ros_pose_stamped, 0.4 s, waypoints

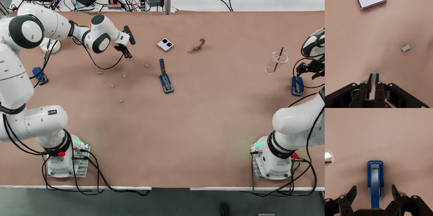R 397 -777 83, 0 0 -100, -22 -98 0, 80. L 574 245 42, 11 -28 -95, -92 -39 1, 10. Camera -286 19 1137, 42 1 -91, 1 -100 -1
right_pose: {position: {x: 0.3973, y: -0.7773, z: 0.0828}, orientation: {x: -0.994, y: 0.109, z: 0.000, w: 0.000}}
right_gripper: {position: 0.0803}
left_pose: {position: {x: 0.5742, y: 0.2445, z: 0.0423}, orientation: {x: 0.825, y: -0.543, z: 0.127, w: 0.088}}
left_gripper: {position: 0.0104}

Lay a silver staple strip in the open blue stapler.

left_pose: {position: {x: 0.4336, y: 0.1517, z: 0.0717}, orientation: {x: 0.944, y: -0.319, z: 0.079, w: 0.028}}
left_gripper: {position: 0.0000}
